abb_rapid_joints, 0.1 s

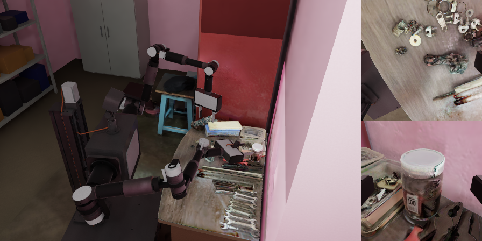R joints 13 94 -11 -75 25 47 89, 756 110 106, 84 49 -21, 50 -86 1, 76. L joints -74 83 70 -82 12 -85 103, 530 242 203, 0 1 -100, 85 -52 0, 77. Torso joints 227. Base. Camera 531 -1170 1146, -9 82 -56, 99 10 0
T_ROB_R: MoveAbsJ [12.9,94.5,-10.8,-75.2,25.1,46.7,88.7], vmax, fine, tool0;
T_ROB_R: g_MoveTo 76.3;
T_ROB_L: MoveAbsJ [-74.0,82.7,69.7,-82.2,12.5,-85.2,102.6], vmax, fine, tool0;
T_ROB_L: g_MoveTo 77.3;
Set_torso [227.1];
Set_base [0.0,0.0,0.0];

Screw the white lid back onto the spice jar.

T_ROB_R: MoveAbsJ [12.7,94.2,-10.2,-75.6,25.1,46.9,88.4], vmax, fine, tool0;
T_ROB_R: g_MoveTo 74.7;
T_ROB_L: g_MoveTo 76.3;
